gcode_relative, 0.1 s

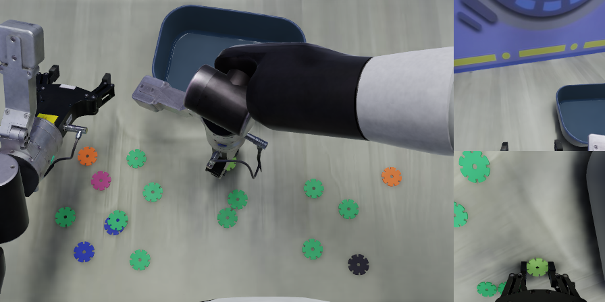R 380 6 15, 0 0 -100, 86 -50 0, 32. L 462 216 156, 81 -14 -57, -17 -98 -1, 69. Camera 149 2 858, 28 0 -96, -1 -100 -1

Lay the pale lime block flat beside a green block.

T1 G91 G1 X0.0 Y0.0 Z0.0 A0.0 B0.0 C0.0 S25.8
